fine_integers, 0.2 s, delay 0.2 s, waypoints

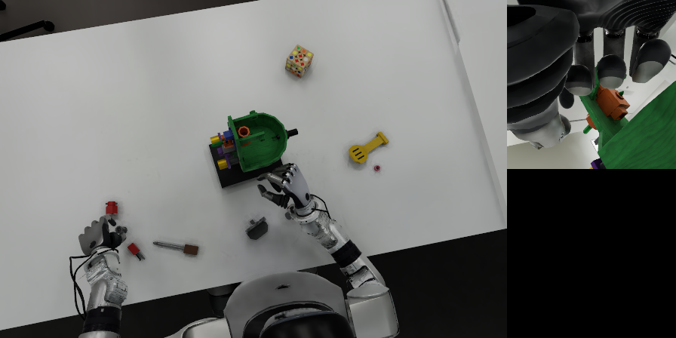R 275 1 157, 36 93 -12, -58 13 -80, 15, tips -7 -84 130, -9 -112 131, 2 -77 89, 16 -82 84, 33 -86 75. L 241 363 36, 14 -22 -96, 84 54 0, 24, tips -5 78 133, -7 115 132, 3 80 84, 18 83 80, 32 84 73. Camera 136 38 864, 24 -4 -97, -17 -99 0
27460,115,15687,-14823,8120,1954,1528,-658,-8394,13027,-862,-11248,13058,234,-7737,8903,1617,-8159,8382,3290,-8646,7485,24077,36324,3590,13832,25490,-1909,2389,-502,7771,13308,-668,11482,13208,343,7958,8388,1782,8302,8019,3199,8376,7344

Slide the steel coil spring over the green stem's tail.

27437,128,15730,-14822,8126,1963,1843,-624,-8498,12973,-845,-11115,13005,234,-7737,8902,1615,-8160,8371,3290,-8646,7485,23985,36276,2462,13863,25545,-1843,2307,-479,7845,13278,-653,11386,13183,343,7958,8387,1781,8303,8013,3199,8376,7344
